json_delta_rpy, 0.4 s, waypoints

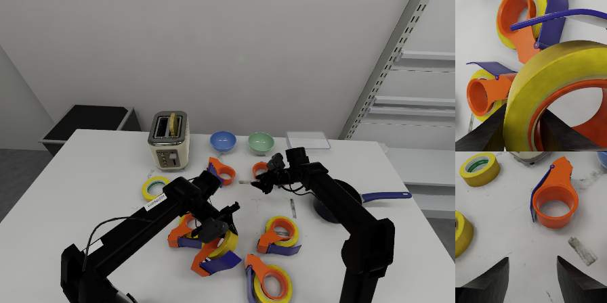R 442 -62 124, 26 77 -58, 85 -47 -25, 43. L 218 29 153, -16 -64 -75, -26 76 -60, 27. Camera -65 38 802, 70 2 -72, 4 -100 2

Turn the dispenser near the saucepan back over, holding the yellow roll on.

{"right": {"position": {"x": 77.2, "y": -9.9, "z": -36.8}, "rotation": {"roll": -23.7, "pitch": -5.9, "yaw": -6.3}, "grip": 0.41}, "left": {"position": {"x": -43.7, "y": -2.2, "z": -32.1}, "rotation": {"roll": 24.0, "pitch": -2.4, "yaw": -9.7}, "grip": 0.00}}
